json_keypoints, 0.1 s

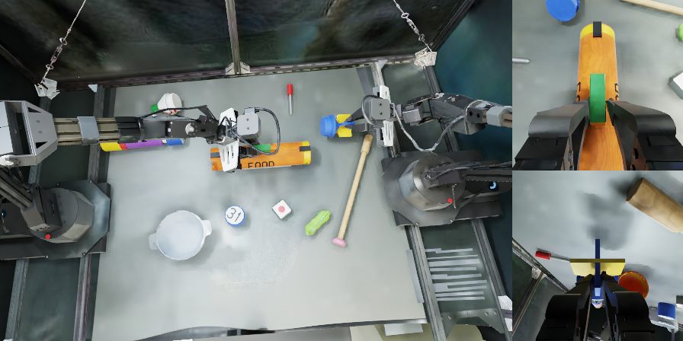R 186 -292 72, 21 71 -67, -96 3 -28, 6. L 128 -35 91, 1 -70 -72, -100 2 -3, 16. Camera -181 -17 835, 32 -1 -95, -9 -100 -1
{"right": {"points": [160.1, -377.6, 152.6, 198.0, -292.5, 76.0, 173.1, -291.8, 68.8]}, "left": {"points": [127.3, 48.9, 176.9, 110.1, -34.5, 90.5, 145.9, -35.2, 91.4]}}

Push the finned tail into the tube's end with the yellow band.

{"right": {"points": [140.9, -371.7, 147.2, 165.8, -288.7, 63.6, 146.0, -288.5, 60.3]}, "left": {"points": [127.3, 49.0, 176.9, 118.1, -34.6, 90.7, 138.1, -34.9, 91.2]}}
